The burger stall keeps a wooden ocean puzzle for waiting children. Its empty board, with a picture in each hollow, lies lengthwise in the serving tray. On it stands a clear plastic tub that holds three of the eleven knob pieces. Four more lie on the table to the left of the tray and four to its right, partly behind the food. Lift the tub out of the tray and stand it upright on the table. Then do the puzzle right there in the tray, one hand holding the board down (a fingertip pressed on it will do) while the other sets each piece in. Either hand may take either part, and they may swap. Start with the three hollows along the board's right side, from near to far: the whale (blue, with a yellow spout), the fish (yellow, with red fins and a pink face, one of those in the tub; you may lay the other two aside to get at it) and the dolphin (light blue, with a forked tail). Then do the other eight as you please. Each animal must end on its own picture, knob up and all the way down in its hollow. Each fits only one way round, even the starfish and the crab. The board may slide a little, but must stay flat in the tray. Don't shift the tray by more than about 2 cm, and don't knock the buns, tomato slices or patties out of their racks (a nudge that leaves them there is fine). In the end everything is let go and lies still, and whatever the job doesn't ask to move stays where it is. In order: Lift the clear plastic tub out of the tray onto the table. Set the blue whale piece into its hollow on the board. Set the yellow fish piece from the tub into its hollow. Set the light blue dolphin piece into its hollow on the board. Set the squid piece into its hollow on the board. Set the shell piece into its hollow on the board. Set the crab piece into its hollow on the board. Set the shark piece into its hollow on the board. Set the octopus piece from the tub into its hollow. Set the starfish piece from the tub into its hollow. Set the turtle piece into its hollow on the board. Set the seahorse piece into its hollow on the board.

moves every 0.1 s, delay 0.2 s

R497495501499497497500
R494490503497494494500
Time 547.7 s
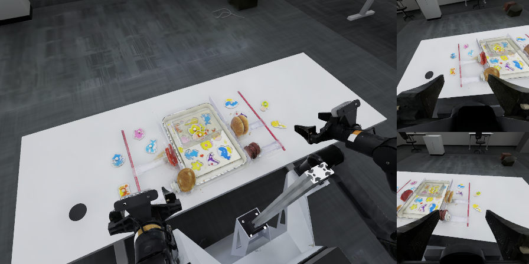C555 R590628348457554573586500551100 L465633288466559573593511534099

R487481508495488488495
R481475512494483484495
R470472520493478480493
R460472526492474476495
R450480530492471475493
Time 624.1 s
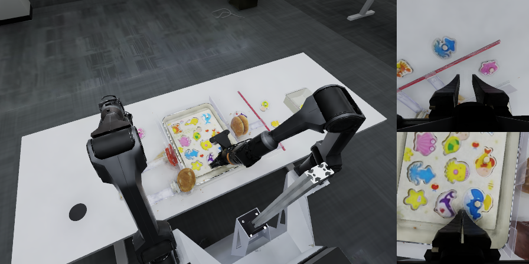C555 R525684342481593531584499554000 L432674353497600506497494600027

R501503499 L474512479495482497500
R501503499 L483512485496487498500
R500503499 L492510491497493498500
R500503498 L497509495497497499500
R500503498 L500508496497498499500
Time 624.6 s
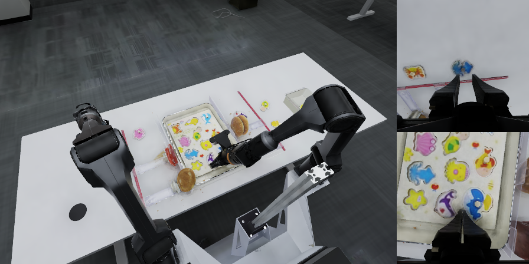C555 R525684342481593531584499554000 L418676344499600501468499595027

R501503499 L502507496497499499500
R501503499 L502507497497499499500
R501503499 L502507497
R501503499 L501506497
R501503499 L501504498
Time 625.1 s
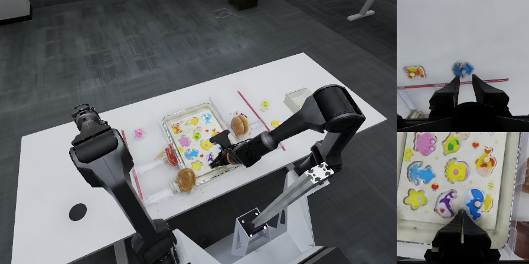C555 R525684342481593531584499554000 L418677343500600500466500594027

R500503499
R500503499
R501503499
R501503499
R501503499
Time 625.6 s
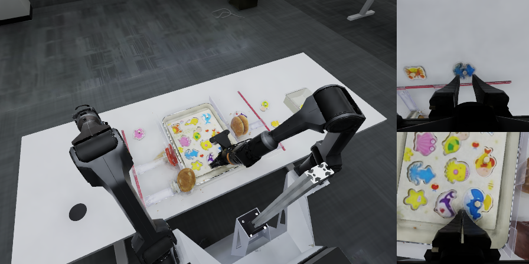C555 R525684342481593531584499554000 L418678342500600498465502594028

R500503499 L502508499
R500503498 L503517499
R500503499 L503524499
R501503499 L503528501
R501503499 L501522502
R501503499 L501517502
R500503499 L500509502
R501503499 L500505502
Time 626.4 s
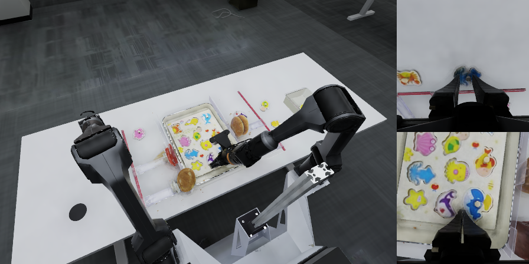C555 R525684342481593531584499554000 L419686341501600496466504594027

R501503498 L500505502
R501503498 L500505502
R500503499 L500505502
R501503499 L500505502
R501503499 L500505502
R500503499 L500505502
R500503499 L500505502
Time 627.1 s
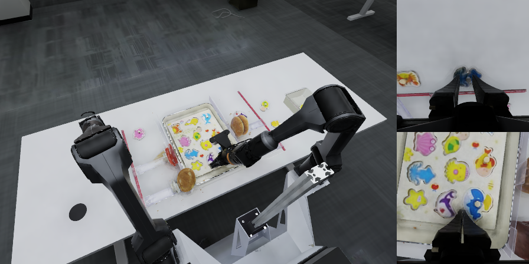C555 R525684342481593531584499554000 L419686341501600497465503594028

R501503499 L500505501
R501503499 L500505501
R501503499 L501505502
R501503499 L500505501
R500503499 L500505501501500500473
R500503499 L500505502501500500473
R500503499 L501505501500500500486
R501503499 L502505499499500499491
R501503499 L502505499499500499491
R501503499 L502505499499500499491
